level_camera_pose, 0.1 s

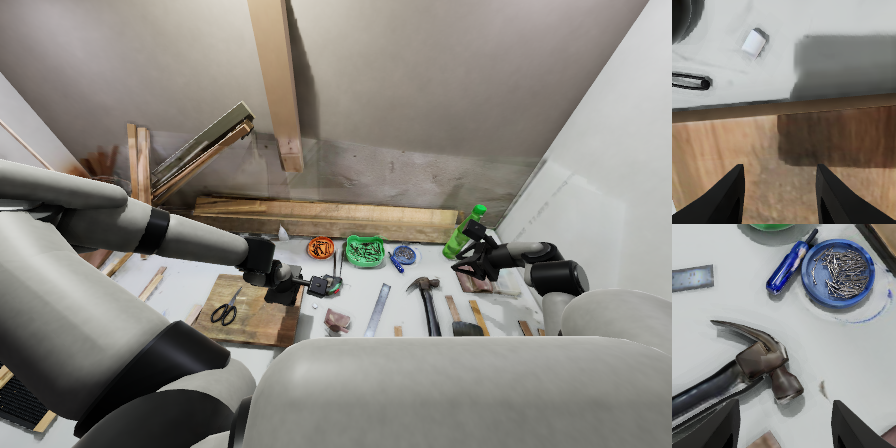R 334 520 356, -52 77 37, 58 0 82, 41. L -123 587 286, 9 100 4, -19 5 -98, 34. Base. Camera 670, 0 72 70, 100 0 0
R583630339448577537558500582041 L469647322509600504481505402034 B500500500

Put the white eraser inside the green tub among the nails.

R583630339448577537558500582042 L476648322509600501463504407034
